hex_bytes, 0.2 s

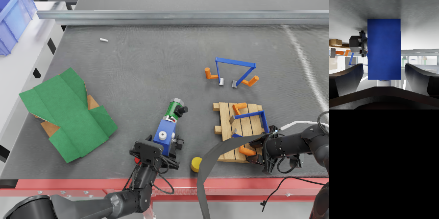R 301 688 298, -42 88 23, 37 -7 93, 38. L -14 661 322, 30 30 91, -95 -1 32, 77. Camera 746, 0 82 57, 100 1 0

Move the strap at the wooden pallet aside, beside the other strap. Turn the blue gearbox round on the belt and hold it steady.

8038028208008008008D180A80F8208067FF7F31FF
